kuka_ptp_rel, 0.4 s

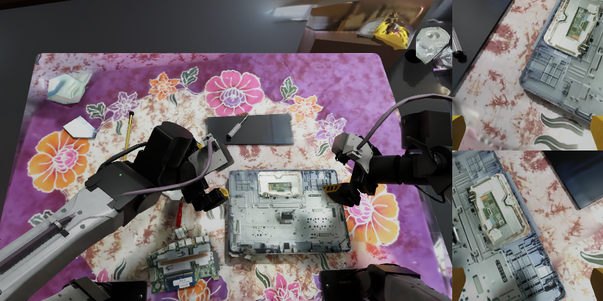R joints -8 76 51 -53 -37 -64, 258 -244 123, 25 58 -78, 88 -47 -7, 94. L joints -38 86 56 -26 20 21, 264 38 118, 22 -59 -78, -91 -41 6, 94. Camera 112 15 672, 35 -2 -94, -5 -100 0

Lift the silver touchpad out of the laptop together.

R: PTP_REL {A1 2.95, A2 6.03, A3 -1.99, A4 3.52, A5 -2.47, A6 -9.16}
L: PTP_REL {A1 -4.04, A2 10.91, A3 4.02, A4 6.67, A5 3.96, A6 5.35}
